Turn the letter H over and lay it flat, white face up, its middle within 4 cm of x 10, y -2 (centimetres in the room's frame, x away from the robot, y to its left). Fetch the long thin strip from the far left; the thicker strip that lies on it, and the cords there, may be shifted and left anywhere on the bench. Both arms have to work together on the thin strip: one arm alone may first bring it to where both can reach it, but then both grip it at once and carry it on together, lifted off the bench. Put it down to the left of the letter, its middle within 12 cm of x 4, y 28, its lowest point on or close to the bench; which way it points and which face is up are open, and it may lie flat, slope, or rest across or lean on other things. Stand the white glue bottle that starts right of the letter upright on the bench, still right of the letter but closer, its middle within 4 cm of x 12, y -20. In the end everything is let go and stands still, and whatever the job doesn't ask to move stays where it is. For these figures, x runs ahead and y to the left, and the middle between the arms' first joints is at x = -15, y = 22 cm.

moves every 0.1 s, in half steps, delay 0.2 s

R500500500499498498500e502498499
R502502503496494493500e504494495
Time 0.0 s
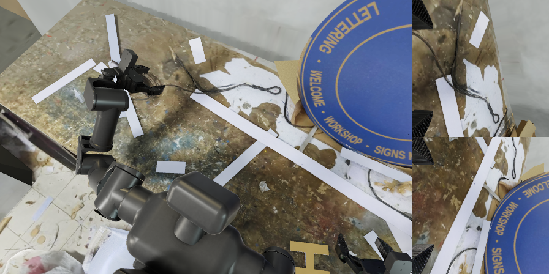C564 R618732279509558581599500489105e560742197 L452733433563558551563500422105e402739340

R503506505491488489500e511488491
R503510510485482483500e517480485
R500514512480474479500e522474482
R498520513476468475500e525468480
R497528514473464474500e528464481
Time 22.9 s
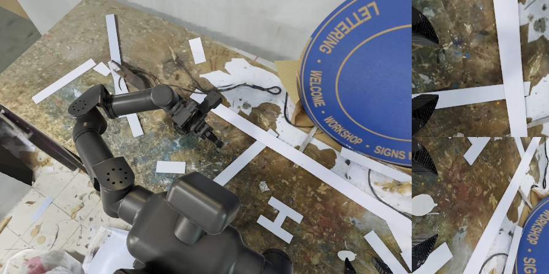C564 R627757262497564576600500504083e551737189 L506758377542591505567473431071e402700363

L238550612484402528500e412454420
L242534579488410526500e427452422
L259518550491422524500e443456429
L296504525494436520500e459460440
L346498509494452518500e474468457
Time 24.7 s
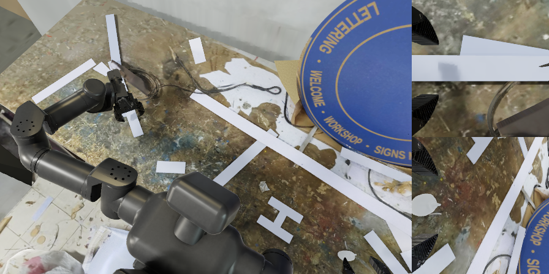C564 R627761263497564577600500504083e550738189 L417774410495599513592500538071e374685337

R498528504 L497530499500500500493
R499530503 L497528499
R499518503 L499520498
R499516503 L499512498
R500518504 L500510500
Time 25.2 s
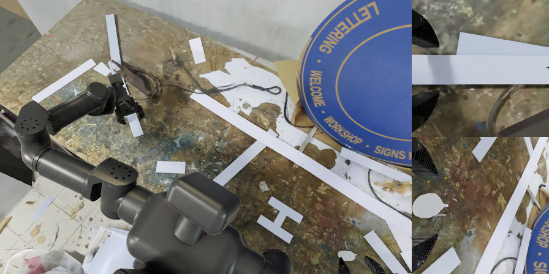C564 R627767263497565576600500505083e549737188 L416780410495599513592500538064e375686338

R500518504 L500510500
R500514507502500499491e501496497 L499506498
R501514509502500499491e502494496 L497504499
R499516505500498500493
R499512505 L498504501
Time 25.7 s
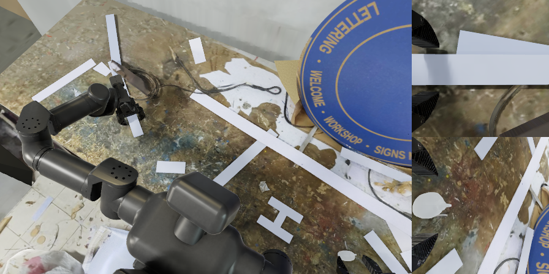C564 R627771264497564577600499504079e548737189 L416782410495599513592500538064e375687339

R501510506500500500490
R501510506500500500491
R501510506500500500492
R502508508
R502506508
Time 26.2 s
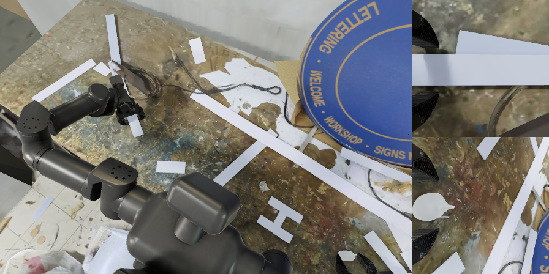C564 R626774265496564576600500505068e548737189 L416782410495599513592500538064e375687339

R502504508
R501502506
R502502503
hold
R502500503500500500460 L500500500500500500460
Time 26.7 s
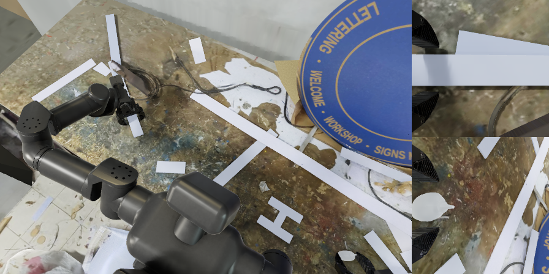C564 R626775266496565576600500505066e548737189 L416783410495599513592500538064e375687339

R502498503502500499460 L499500498500500500460
R502498503502500499460 L499500498500500500460
R502498503502500499460 L500500500500500500460
R501500502500500500460 L500500500500500500460
R501500502500500500460 L499500498498500501460
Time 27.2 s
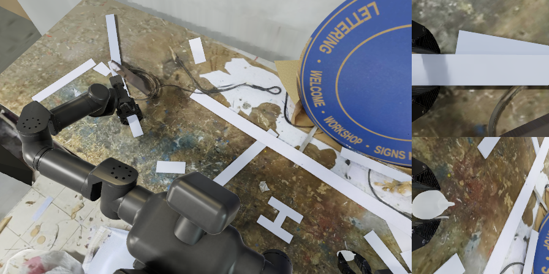C564 R626775266496564576600500505041e548737189 L416783410495599513592500538044e375687339

R501498502 L499498498
R501494502
R502492503
R502492503
R501492502e502490492 L502496499
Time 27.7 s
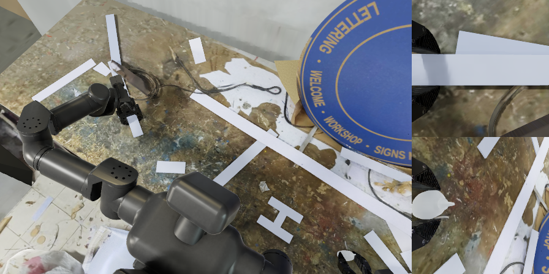C564 R627775266496565576600500505041e548737189 L416783410494599512592501538044e375687339

R501492502e502490492
R502494499
R501494502
R501494502
R501492502 L501496502
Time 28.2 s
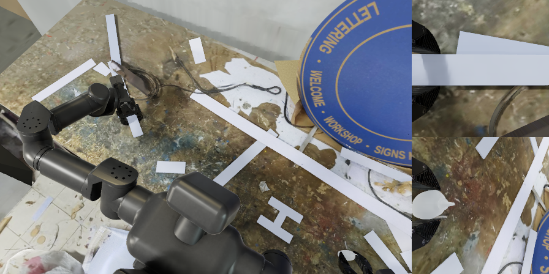C564 R627774266496565576600500505041e549736188 L416782410494599512592501538044e375687339

R501492502
R501494502
hold
hold
hold
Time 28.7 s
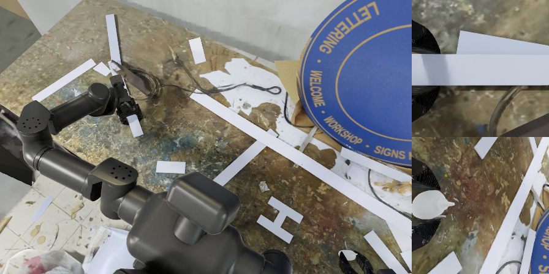C564 R627773266496564576600500505041e549736188 L416782410494599512592501538044e375687339

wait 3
R492500507500496500490 L504500488
R485500514500492500490 L508500479
R480500521500488500490 L510502470
R480500521500488500490 L509504469499502498490
R480500521502488499490 L511504468
R480500521502488499490 L509504469
R480500521500488500490 L511504468
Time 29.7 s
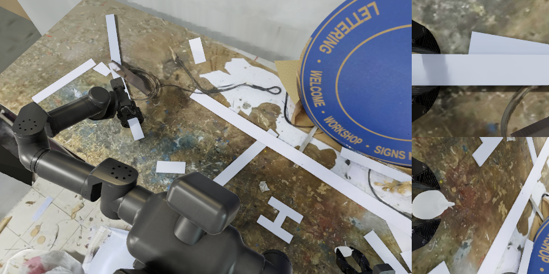C564 R623772270491565576599500512041e551736188 L418781405495599513593500538044e373685336

R481498523500488500490 L508504467
R481498523502488499490 L508504467500502500490
R481500523502488499490 L506504468
R483500522500488500490 L506504468
R483498522500488500490 L506504468498504501490
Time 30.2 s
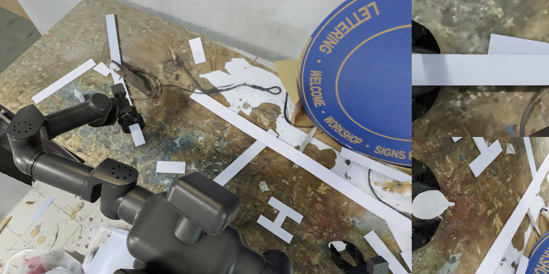C564 R618773274483564575598500522041e553735188 L420781398495599513593500537044e372682333

R481500523502488499490 L506504468
R481502523502490499490 L505504469
R483508522500494500490 L505504469
R486512520 L504504467500502500490
R493514511 L504502467
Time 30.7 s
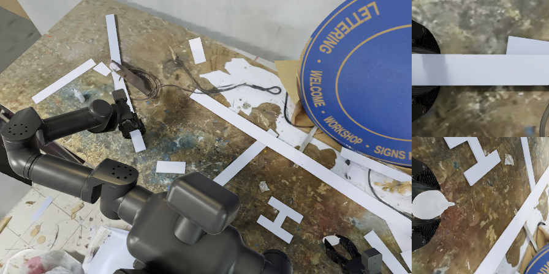C564 R614773279476564573595500531041e555735189 L421781391495599512593500536044e370680330

R499512505 L504502467500502500490
R501508502 L505504469
R501504502 L504504467500504500490
R501502502502500499535 L504502467
R501500502502500499535 L502502468
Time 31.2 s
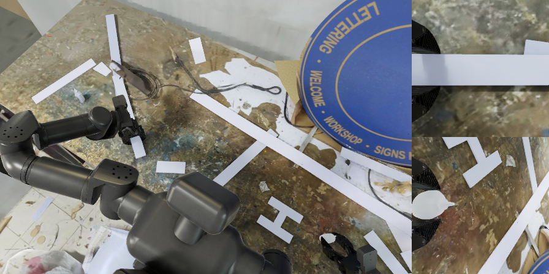C564 R612775281475565572595500532041e555736189 L422781383495599513594500534044e369677326

R505492497502500499532 L502502468498502501490
R505482492500500500516 L501502467
R507474489500500500505 L501502467500504500490
R507474489 L501504467
R506476487 L501504467
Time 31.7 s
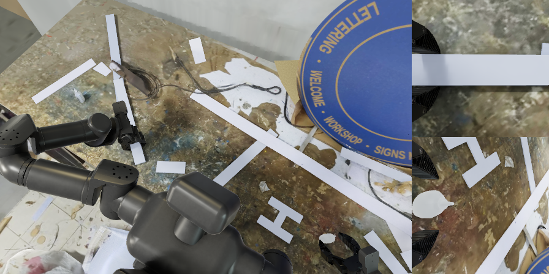C564 R613773280475564573595500532074e555735189 L423781376495599513595500532044e368674322

R504476488 L502502468
R505476490 L502502468500502500490
R504474491 L502502468500504500490
R504474491 L501502467
R504474491 L501502467
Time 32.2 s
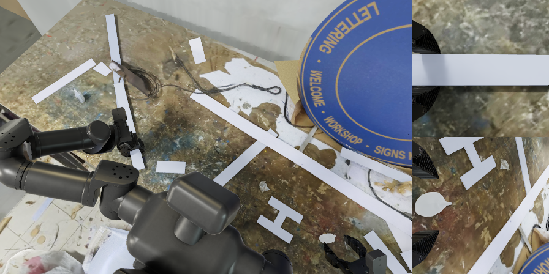C564 R614767277475564573595500532074e556733187 L423781369496599513595500531044e368671318

R505474492e506480487 L501502467497502499490
R503474493e507478484 L501502467
R505476492 L499502468500504500490
R504474495 L501502467
R502472496 L499500468
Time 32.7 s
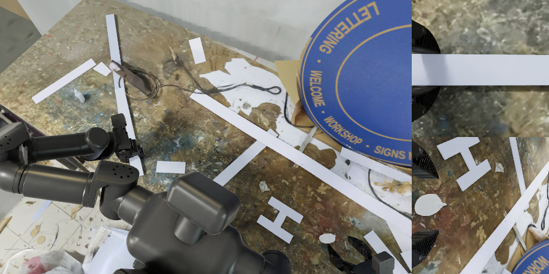C564 R614760275475564573595500532074e558730185 L423781362496599513596500529044e368669314

R502474496 L500500469
R502484496e503482489 L500500481500502500490
R502484496e504478488 L505490492
R503480493 L505478501500504500490
R502484496 L506476506
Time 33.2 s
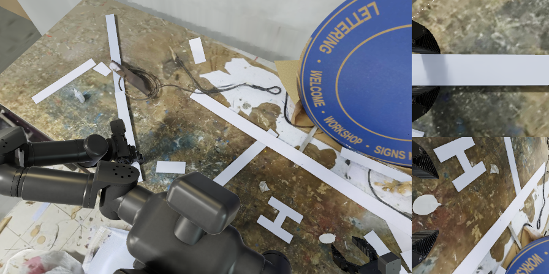C564 R614754275475564573595500532074e559728184 L423781356496599513596500528044e368666310

R502494499 L506480506e497506488
L507484503e496508489
L505488501
Re499488491 L504490502
Re499486491 L504490502499502498490
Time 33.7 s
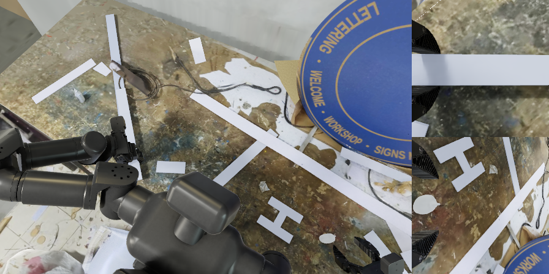C564 R615751274475564572595500532074e560726183 L424776357496599513596500526044e367666308

L504490502
L502490503
L502492503
L501492502
L503494501
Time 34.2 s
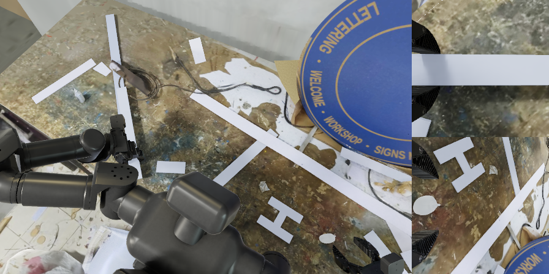C564 R615752274475564572595500532074e560724182 L424774357497599513597500526044e367665307

L503494501
L503496501500502500490
L503496501
L503496501
Re499490494 L501494502
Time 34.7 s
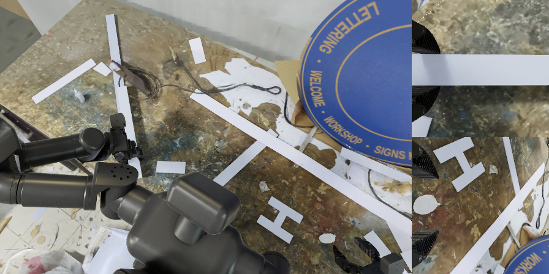C564 R615752274475564572595500532074e560724182 L425772357497599513597500525044e367665306

Re499490494 L503494501e496510493
L501494502e496510493
L503496501
L502498499
L500496500
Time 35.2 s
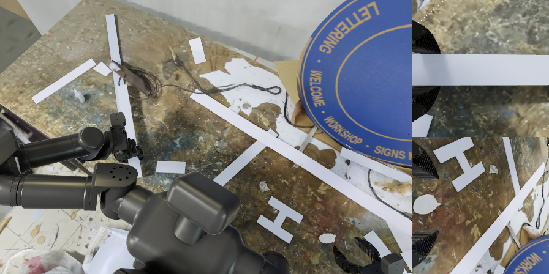C564 R615752274475564572595500532074e560723181 L425771358497599513597500525045e367666305

L501496502
L503496501
hold
hold
hold
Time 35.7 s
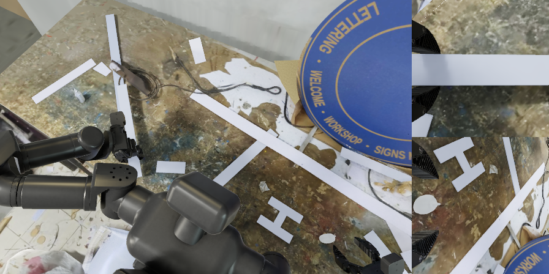C564 R615752274475564572595500532074e560723181 L425770358497599513597500525045e367667306

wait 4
L508500528500510500490
L514500554500520500490
L517500571503522501490
L517502571501520502490
L516502570500520500490
L516502570500520500490
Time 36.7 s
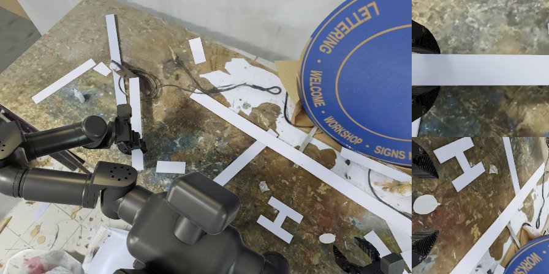C564 R615752274475564572595500532074e560723181 L429770367498599513599500512044e367671315

L516502570500520500490
L517502571500520500490
L516502572503520501490
L515502571503520501490
L516500570500520500490
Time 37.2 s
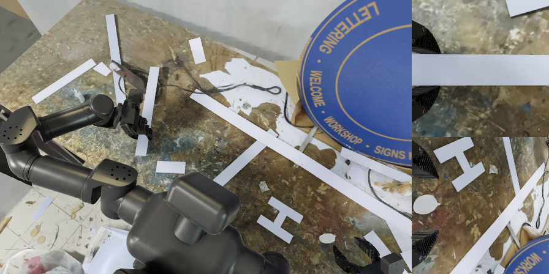C564 R615752274475564572595500532074e560723181 L433770384501599513600500493044e371680331

L518500573500518500490
L518502573502518499490
L517504571502518499490
L515514568500516500490
L518524564500512500490
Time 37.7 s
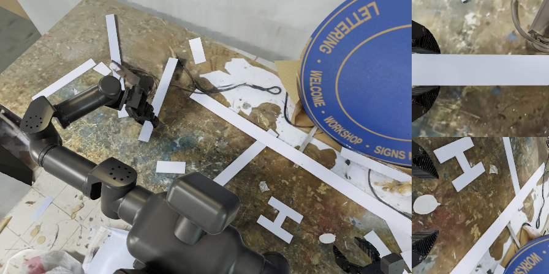C564 R615752274475564572595500532074e560723181 L438771401503599513597500475044e379689345

L513540553
L511550545
L503542521
L499532503
L496518498
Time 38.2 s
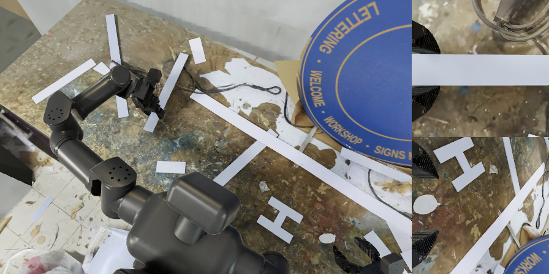C564 R615752274475564572595500532074e560723181 L442779415505599513595500468044e389697355

L496512498
L495508499500500500526
L495508499498500501526
L496506498499500503524
L498504497499500503511
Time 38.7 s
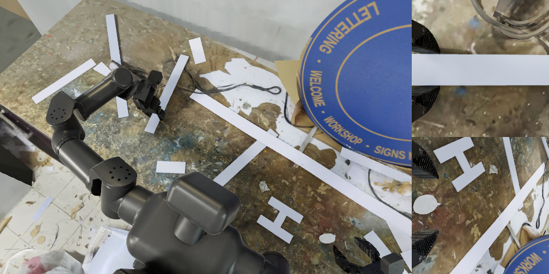C564 R615752274475564572595500532074e560723181 L442782415505599513595500468052e389698355

hold
hold
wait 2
L497474499
L498448501
L481442511502492499500
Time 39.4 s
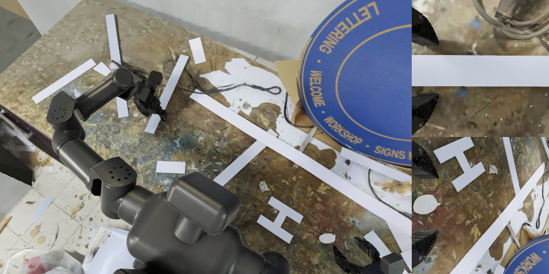C564 R615752274475564572595500532074e560723181 L442782414503599512595501468069e389698355

L466450518503486498500
L445470521503480501500
L440486525502478499500
L436496525502476499500
L434498526503476501500
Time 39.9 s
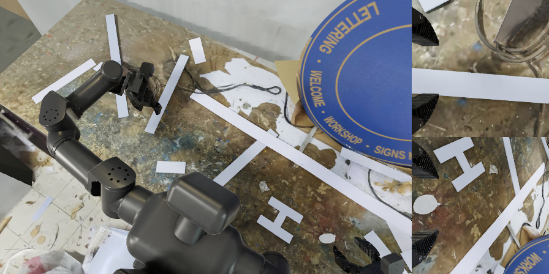C564 R615752274475564572595500532074e560723181 L435771417503599513597500477069e387694353

L435502523501476502500
L434502521501476502500
L434502521502474499500
L434500521502474499500
L458502511500484500500
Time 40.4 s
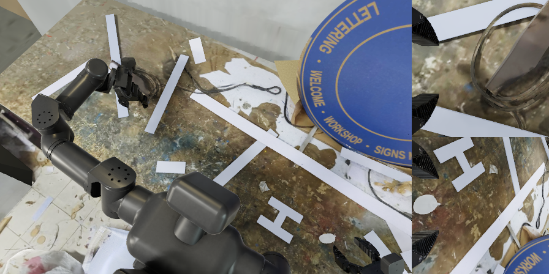C564 R615752274475564572595500532074e560723181 L420771423500599516600501497069e383692350

L464502510500488500500
L463502513500486500500
L457500514501484502500
L474500507500490500500
L478500506500492500500
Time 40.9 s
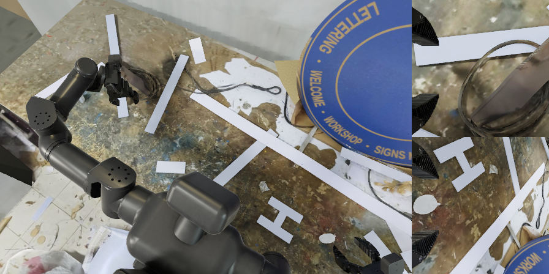C564 R615752274475564572595500532074e560723181 L409771427498599516599500512069e382691349

L478502506500492500500
L478502506500494500500
L483500506500494500500
L486500504
L489500504500496500500
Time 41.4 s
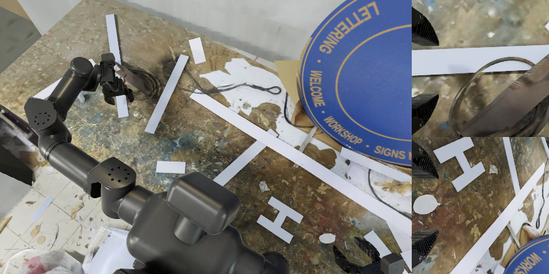C564 R615752274475564572595500532074e560723181 L404771429497599516598500518069e382691349

L487500506500494500500
L487500506
L489500504502496499500
L494500501
L495500499
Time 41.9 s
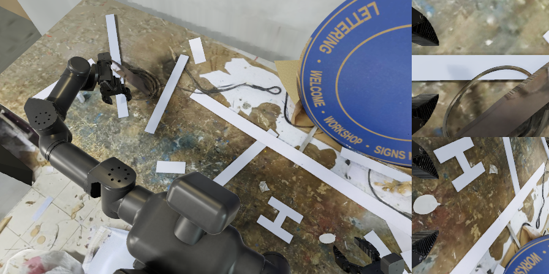C564 R615752274475564572595500532074e560723181 L401771430496599516598500522069e382692349

hold
hold
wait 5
L498518501
L497534502
L495546499499500503490
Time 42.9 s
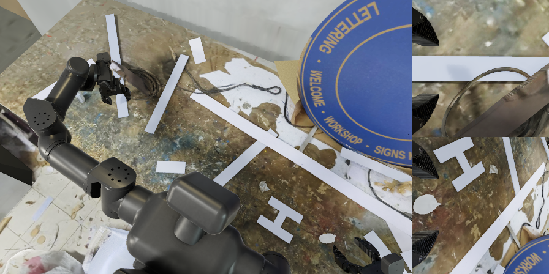C564 R615752274475564572595500532074e560723181 L400771430497599517597500523069e382691349

L497546499498500501490
L499536498498500501492
L499526498
L500516500
L502514499
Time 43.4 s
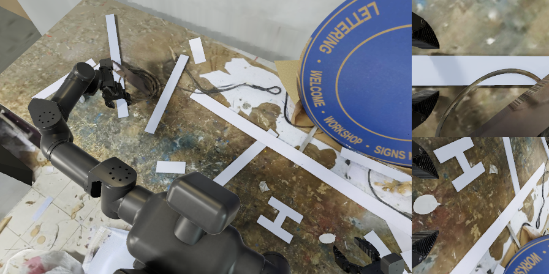C564 R615752274475564572595500532074e560723181 L400781430496599516597500523060e383693350

L501510502
L500506500
L500502500500500500460
L500502500500502500460
L499502498500502500460
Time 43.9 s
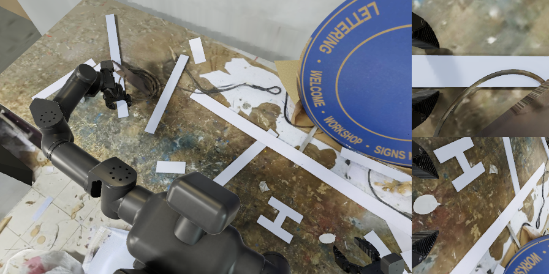C564 R615752274475564572595500532074e560723181 L400783430496599516597500523056e383694350

L501504497498500501460
L501504497498500501460
L501504497498500501460
L507502470
L516498441
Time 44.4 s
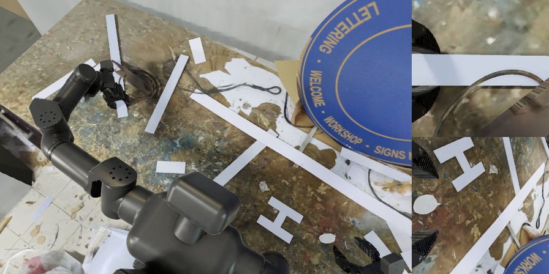C564 R615752274475564572595500532074e560723181 L400783430496598517597500523046e383693349

L516498425500502500490
L516498425
L516500422
L517502424
L517502424
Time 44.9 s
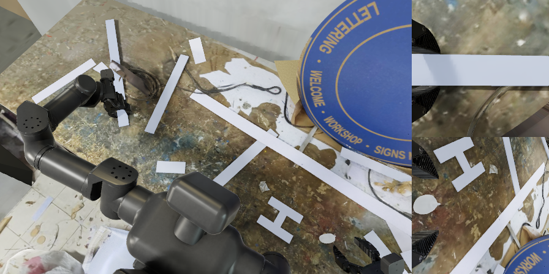C564 R615752274475564572595500532074e560723181 L403782416496598517597500523046e375686339

L518502426
L518502426498504501490
L517500424
L514498426500500500490
L514498426
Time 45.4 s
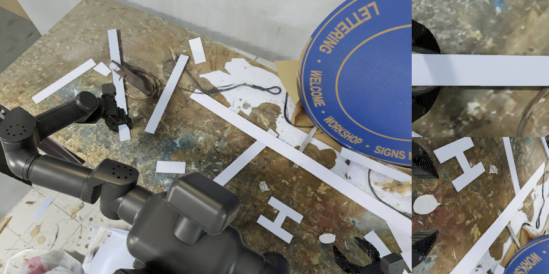C564 R615752274475564572595500532075e560723181 L407782398496598517598501522046e370678328

L514496426500496500490
L517494427500494500490
L515494428500492500490
L517494427499492498490
L515494428500490500490
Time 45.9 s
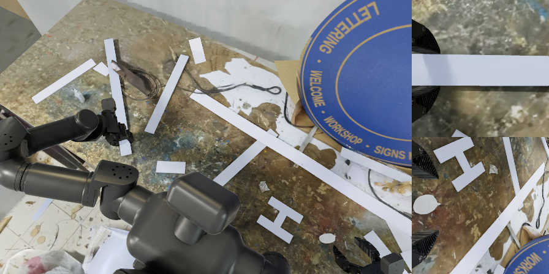C564 R615752274475564572595500532075e560723181 L410781380495598517597500526046e368671316

L513494429500490500490
L515494428498488501490
L512494432498488501490
L511498456500494500490
L507482473500496500490
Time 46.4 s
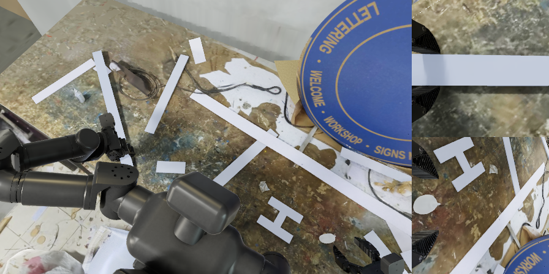C564 R615752274475564572595500532075e560723181 L413780362493598516593501536046e367665306

L505466478500494500490
L507446496
L507434512
L502454520
L501482513
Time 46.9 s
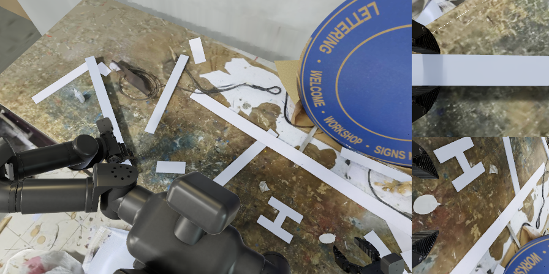C564 R615752274475564572595500532075e560723181 L415772355493599514592501540046e368661298

L500496504
hold
hold
hold
hold
